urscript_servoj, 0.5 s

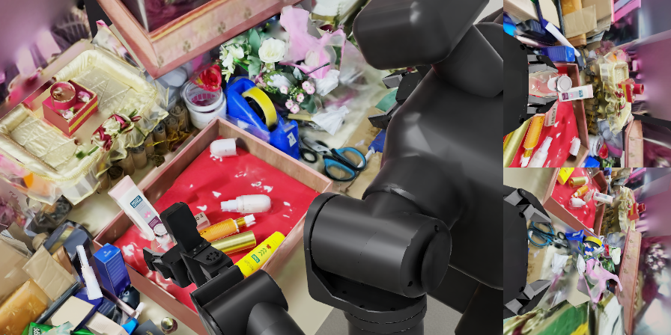R joints 53 -10 -25 -134 -9 24 28, 267 -345 157, 80 18 -57, 25 -97 4, 107. L joints 21 18 -13 -117 15 32 9, 420 166 113, 84 -18 -51, -20 -98 0, 51. Camera -119 631 1202, 37 -51 -78, -81 -58 0
servoj([0.9268, -0.1719, -0.4435, -2.3321, -0.1550, 0.4228, 0.4839]) # right
rq_move(0) # right
servoj([0.3624, 0.3076, -0.2268, -2.0502, 0.2555, 0.5511, 0.1570]) # left
rq_move(132) # left

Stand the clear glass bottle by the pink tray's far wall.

servoj([0.3390, 0.3371, -0.2358, -2.1791, 0.3207, 0.6713, 0.2279]) # left
rq_move(230) # left
